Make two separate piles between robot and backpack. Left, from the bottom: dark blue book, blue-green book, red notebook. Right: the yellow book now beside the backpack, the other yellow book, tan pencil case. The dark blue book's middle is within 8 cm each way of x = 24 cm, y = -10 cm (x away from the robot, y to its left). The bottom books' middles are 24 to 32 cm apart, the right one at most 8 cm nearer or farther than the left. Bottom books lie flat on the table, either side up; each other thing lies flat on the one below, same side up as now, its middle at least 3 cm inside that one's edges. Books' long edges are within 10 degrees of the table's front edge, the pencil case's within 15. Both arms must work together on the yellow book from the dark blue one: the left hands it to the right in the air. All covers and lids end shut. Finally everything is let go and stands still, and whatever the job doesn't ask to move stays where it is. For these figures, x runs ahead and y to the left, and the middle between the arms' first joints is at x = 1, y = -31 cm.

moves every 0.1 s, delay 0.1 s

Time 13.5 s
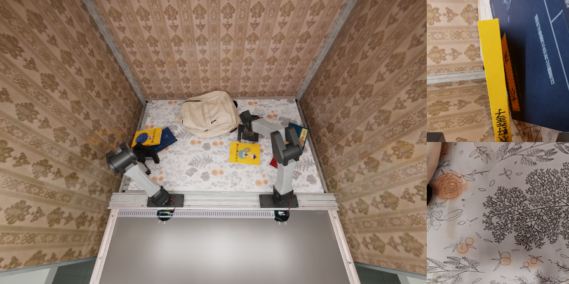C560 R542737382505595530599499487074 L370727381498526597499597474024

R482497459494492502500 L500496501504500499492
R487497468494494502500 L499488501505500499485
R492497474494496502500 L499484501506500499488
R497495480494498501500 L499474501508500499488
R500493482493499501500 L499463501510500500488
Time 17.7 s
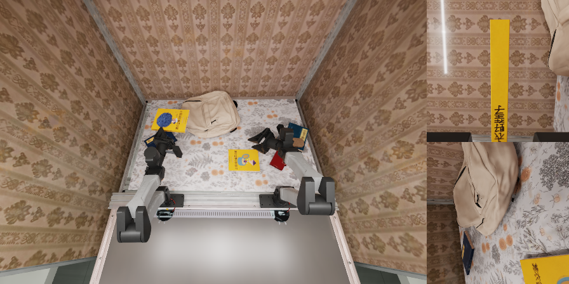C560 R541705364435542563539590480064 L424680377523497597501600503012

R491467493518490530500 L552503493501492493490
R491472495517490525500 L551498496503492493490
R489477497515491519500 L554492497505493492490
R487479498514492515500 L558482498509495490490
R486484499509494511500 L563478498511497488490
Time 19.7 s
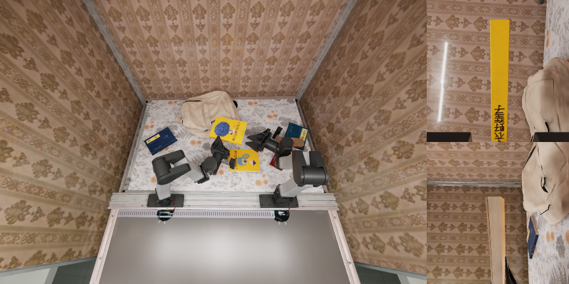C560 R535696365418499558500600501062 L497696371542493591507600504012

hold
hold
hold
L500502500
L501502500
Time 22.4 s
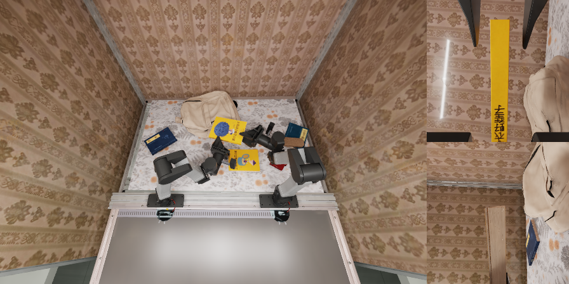C560 R525695371418501558502600502038 L497696371540492591507600505012

R500500501500499500473
R500499501500500500487
R500498500500500501488
R500498500500500501488
R500498500
R500498500
R501498500
R500498500
R500498500
R501498500
R501498500
R500498500
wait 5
R500498500
hold
hold
hold
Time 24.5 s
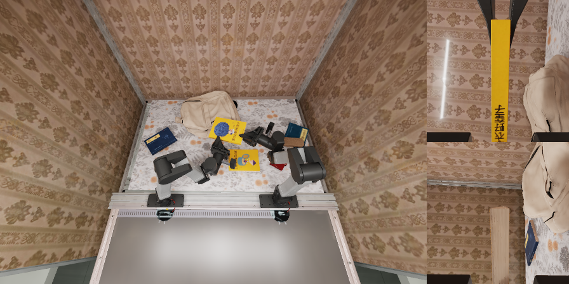C560 R525695371418501558503600503013 L497696371540493591507600505012

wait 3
L500500500499500500539
L500500500500500500539
L500500500500500500534
R500500500503500498490 L499501500500500501513
R500500500504500498490 L500502500
R500500500504500498490 L500502500
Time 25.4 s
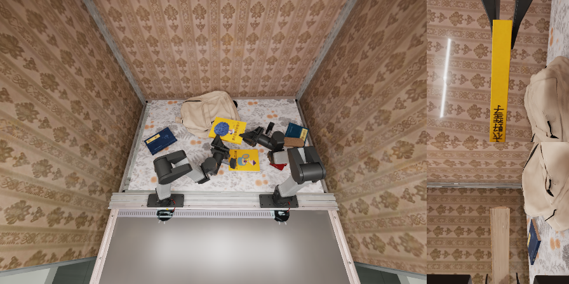C560 R525695371418501558501600500013 L497695371540491591509599506052

R500500500504500498490 L500503500
R500500500503500498490 L500502500
L500502500
L498502499
L497502499499499501500
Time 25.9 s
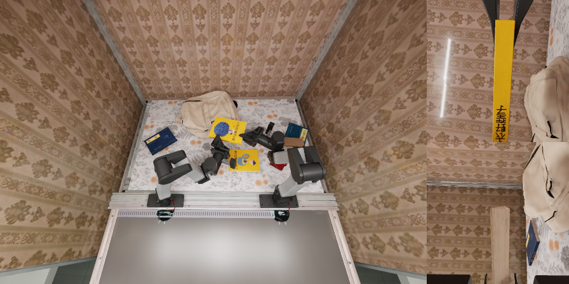C560 R525695371418501558503600502013 L497695371540491591509599506051

R500500498499499500490 L493503491
R500501496498498500490 L488505483499498501500
R507503489496494499490 L478512475495496503500
R513505481494490498490 L466516471492493504500
R528510467494486496490 L449513480486488497500
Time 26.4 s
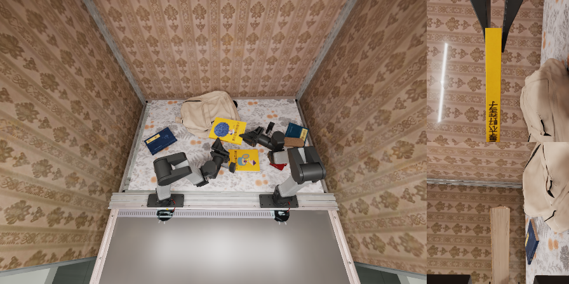C560 R526696371417501556503600503013 L496698366542494591506600503051

R538513455494483494490 L438514490481484492500
R540521448495483494490 L428518502476480488500
R534531444493483494490 L424527509472478487500
R523538447490485496490 L417539514467474487505
R516537452488487498490 L414549513463473487505
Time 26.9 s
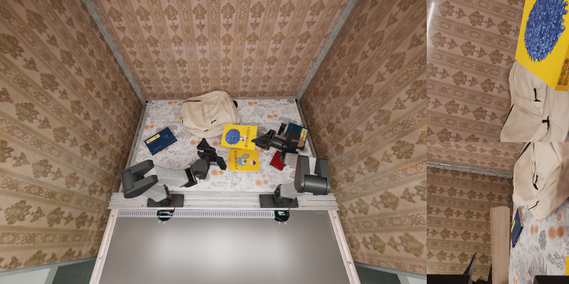C560 R543699362413509549514599507013 L476694365527506596529595486051

R510530458489488500490 L415551512461471483507
R508522463491489501490 L417547512461470477500
R506521465490490503490 L421542510464467472506
R504523462488491505490 L425539507467465469500
R502524465489493507490 L431537505471464467506
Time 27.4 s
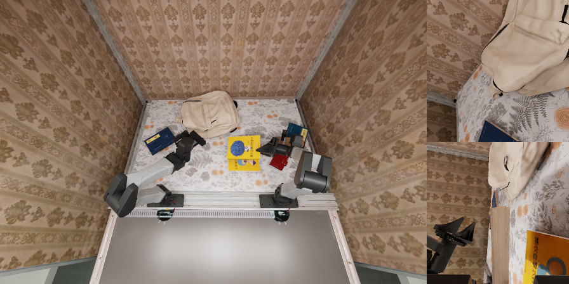C560 R550712354411520541524597505013 L440703376491540591565572475060

R501522471493495507490 L435536506474462466500
R499516480496497507490 L439537505477460466506
R498511488498499506490 L443534504479459466500
R497507491498500506490 L447531503482457467506
R496507491496500506490 L448529503484455467500
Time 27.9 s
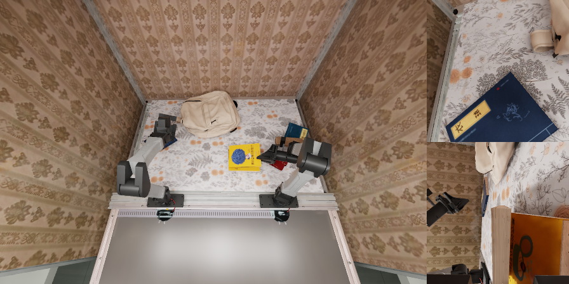C560 R552722349409521535523597503013 L410712385468569565593536507067

R497507491496500505490 L451528502486454468506
R497506491496500504490 L453529501486452469500
R497507492495500500514 L457529501488453471500
R497509493494500497514 L461529502490454473500
R497512494491501492514 L468528501493462478500
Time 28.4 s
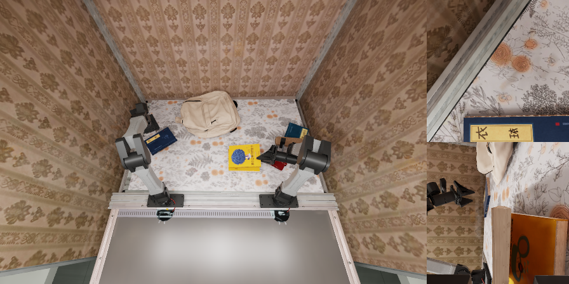C560 R552724349409519536522598504021 L386719394465587536580508559072

R497513492486502489500 L474527501495470483500
R495510491483502488500 L486523497495481489500
R493510490481503487500 L493519495496489493500
R492508487480503489506 L499513493496494495500
R492507484480503492506 L500509493497497496500
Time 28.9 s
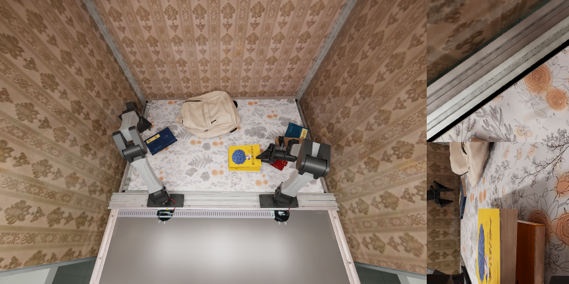C560 R552728351414537535539592498028 L376726398469592524560499580072

R496504480482502496507 L499508493497497497500
R500502477484502500500 L498508493496498497500
R505499474485501502500 L498508493496498498500
R509497473486500504500 L498508493496498498500
R512495473487500504500 L498508493497498498500
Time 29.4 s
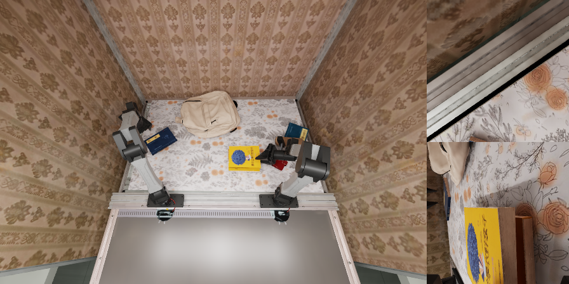C560 R554729349418546533546588490036 L377727398470593523559499581072

R512494474488499505500 L498505494498498498500
R509488474488499505500 L499502497
R507484475489499505500
R504485479491499504500
R502488483492499503500
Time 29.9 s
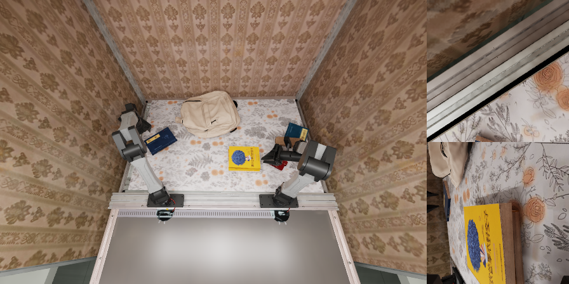C560 R561727347419547535546588489036 L376728396471594520557500582072

R498491484492499503500
R496493485492499503500
R495494485492499504500
R495494485492500504500
R495495486492500504500
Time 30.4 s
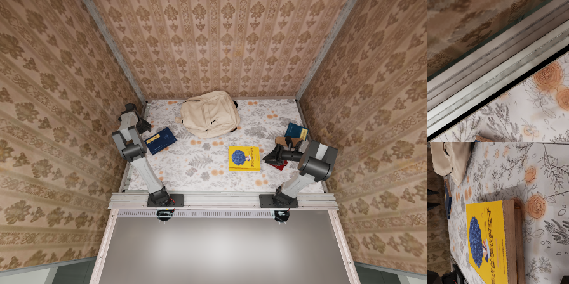C560 R562725347418547534546588490036 L376728396471594520557499582072

R495495487492500504500
R495495488492500503500
R496496490493500503500
R497497492495500502500
R498498495497500501500
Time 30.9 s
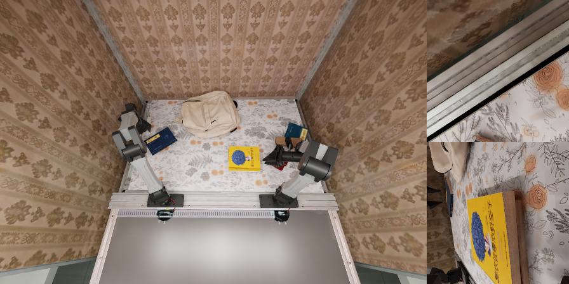C560 R561724344417546532544589486036 L376728396471594520557499582072

R499500497
hold
hold
hold
R501498497499499499500 L499503502
R502495494498498499500 L498506503501500501500
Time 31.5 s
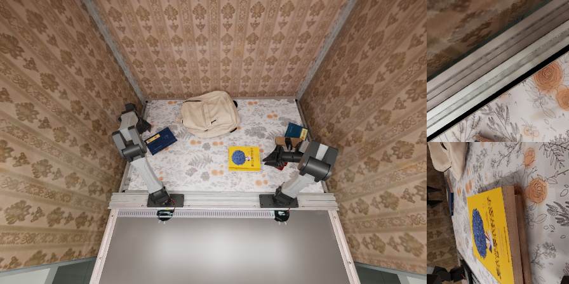C560 R561724343417547530544589484036 L376728396472594520557499582072

R510489497501491492500 L498512504
R520484502505485485500 L498516505
R533481514514475475500 L498519503
R539482519518468469500 L499522499
R542487522519462466511 L501520496
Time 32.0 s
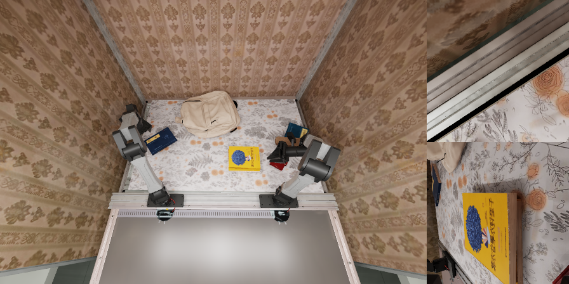C560 R569719346422559523560580497036 L375732397471593521557499582072

R542492522518459466511 L502516496
R544498523516457466512 L504511496
R546503525513456467505 L506509495
R547505529511454467511 L512507493500501500500
R548505533510453466506 L517503492500502499500
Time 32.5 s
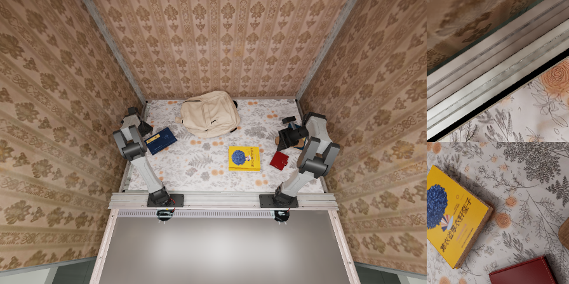C560 R586713359448585511576541551055 L376736395472594520557500582072

R547506535509452466511 L526498493500504499500
R547507537508452467506 L536499489499506498500
R544510538506453469511 L546498485497508496500
R541512540504455470506 L551499482496509495500
R531515536503463476505 L553498480496510494500
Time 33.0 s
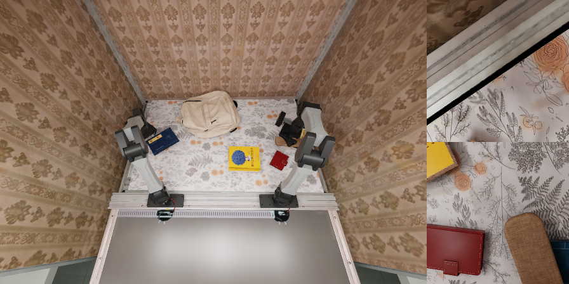C560 R602713371482598500544508589072 L383737394472594521560500580073

R523516535504470482500 L553498477495510494500
R514515528503480489500 L553498476495511493500
R507515520502488495500 L552498475494511493500
R501515515501493498500 L552498473494511493500
R498514513501496499500 L552497472494512493500
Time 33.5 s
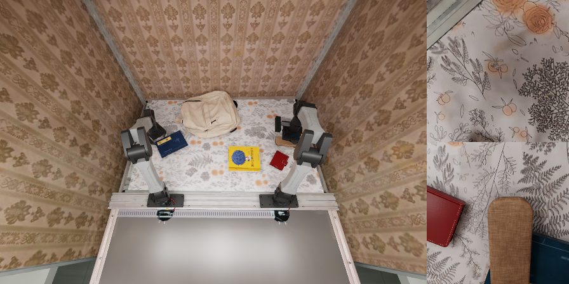C560 R609715377499600499517501598074 L399737390478595521569500573073

R498513511 L552497471493512493500
R497513510 L550497471493512494500
R497514510 L548497470494512495500
R497514509 L547497470494512495500
R497512508 L547497470495513496500
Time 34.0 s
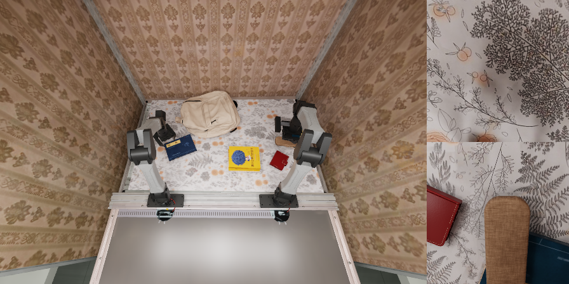C560 R610716379499600500516500599074 L416737385485597520579500562073

R498508505 L545497471496513497500
R499503502 L545497470496513498500
L544497470497514498500
L543497471497513498500
L541497470497513498500
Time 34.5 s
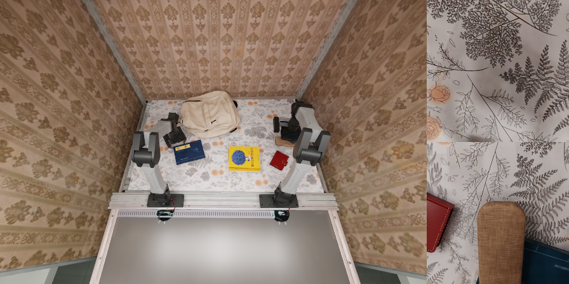C560 R609719380500600500515500599074 L433737379489597520588500547073

L540497471498513498500
L538497471498513498500
L533497474498512499500
L527497477498510499500
L517497479498507499500
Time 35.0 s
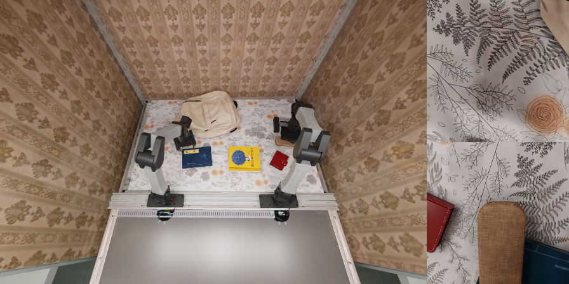C560 R609719380500600500515500599074 L447737373493598521595500531073

L508497482498504499500
L500493484497502500500
L498489486496502500500
L496477487496502500500
L495466489495502500500
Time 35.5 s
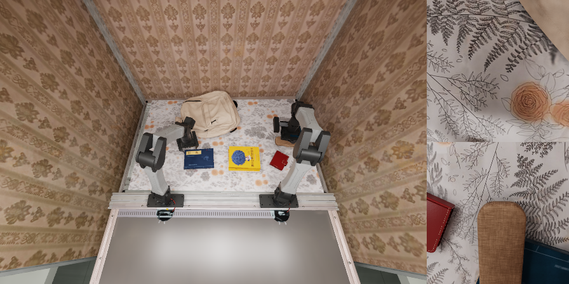C560 R609719380500600500515500599074 L450737371494598519596501528073

L491454494498502500500
L487448496501502499500
L468444493506502499500
L452442490508502499500
L434443486510503500500
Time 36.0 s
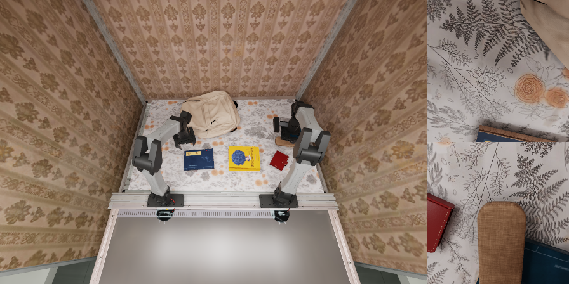C560 R609719380500600500515500599074 L446723371495598519596499528073

L425448482512504502500
L421456479512505504500
L422465475510505507500
L434476475507506508500
L445483476505506508500
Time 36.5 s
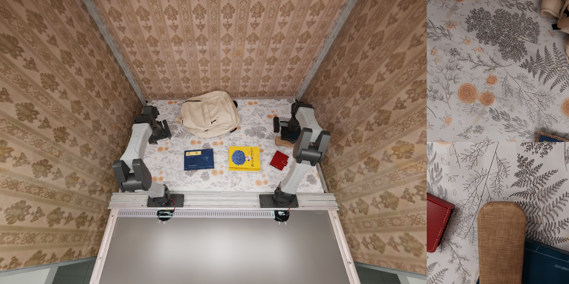C560 R609719380500600500515500599074 L415702370491592538594495534073

L465491480502507506500
L479495483501506505500
L492498487500506503500
L498500489500505502500
L499500490500503501500
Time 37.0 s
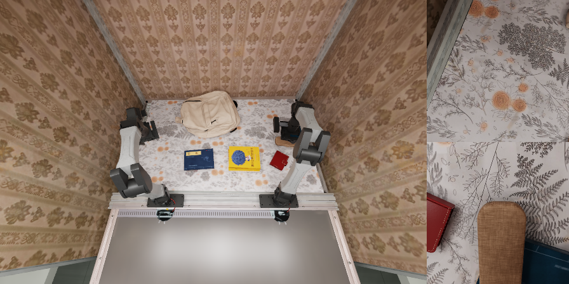C560 R609719380500600500515500599074 L402699366487590541595499532073

L499500490
L499500490
L499500490
L500499491
L500499495
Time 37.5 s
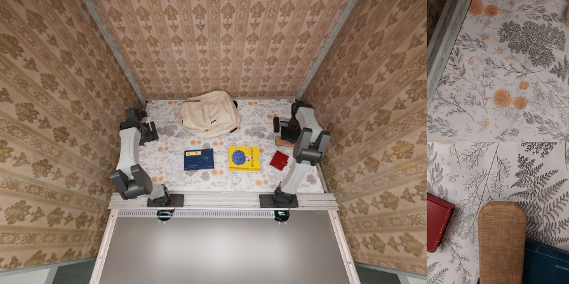C560 R609719380499600500515500599074 L402699365487590541595499531073

L500501497
L500502498
L500502498
hold
hold
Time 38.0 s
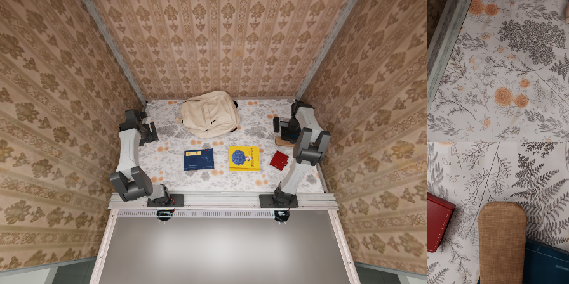C560 R609719380499600500515500599074 L402699364487590542595500530073

R500504503
R501508506502500500500
R501518507503501500500
R501527510503501499500
R502529512504502499500
R503529515504502499500
R503528514504501499500
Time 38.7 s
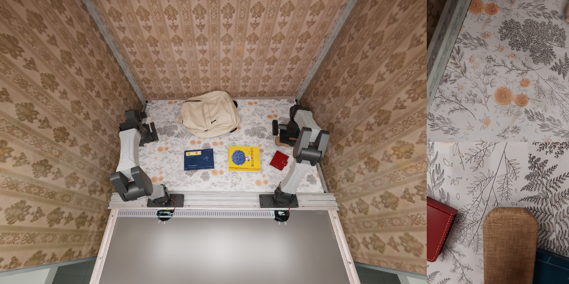C560 R609725378499600498515502599074 L402699364487590541595500530073

R502527512503501499500
R501522510503501499500
R501518508502501500500
R501514507
R501510508
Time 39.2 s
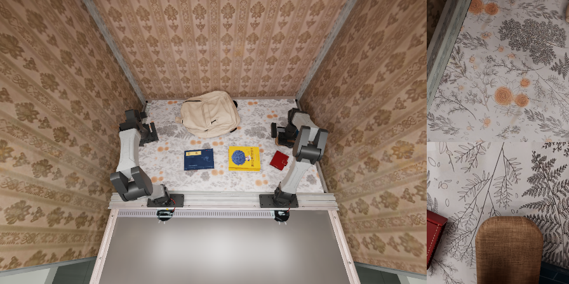C560 R609731379499600498515502599074 L402699364487590541595500530073

R501509508
R501508508
R501508508
R501508508
R501507507
R501504505
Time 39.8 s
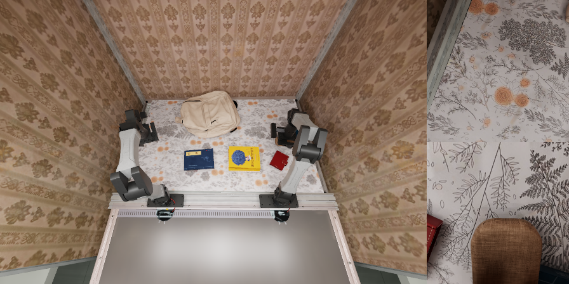C560 R609733380499600499515501599074 L402699364487590541595500530073

R500501503501501499460
R500500501500501500460
R500500500500501500460
R500500500500501500460
R500500500500501500460
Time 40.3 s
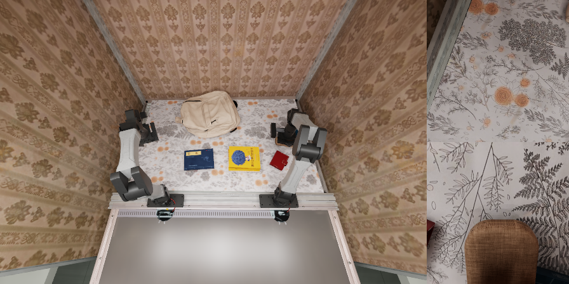C560 R609734381500600500515500599055 L402699364487590541595500530073

R500500500500500500460
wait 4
R499495497498500500490
R498491494497500500490
R493479491497500501490
R488466489496500501490
R470456484498500500490
